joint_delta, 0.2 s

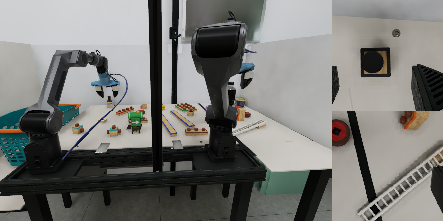R joints -32 41 -44 1 63 -21, 172 -384 199, 49 -28 -82, -23 -95 19, 96. L joints -10 130 -118 5 55 -14, 573 227 87, 47 2 -88, 6 -100 1, 60. Camera -494 -54 318, 95 -8 -31, -9 -100 0

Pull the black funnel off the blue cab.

L501522462510510490499
